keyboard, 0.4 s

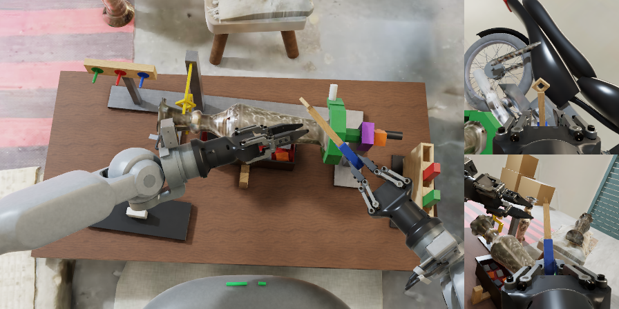R 218 851 270, -53 26 81, 74 -33 59, 15. L 117 805 306, 96 -4 27, 14 -78 -62, 34. Camera 1289, 0 95 31, 100 0 0

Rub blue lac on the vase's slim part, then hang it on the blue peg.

R> x15 L> d34 r2 w10 k1 l1
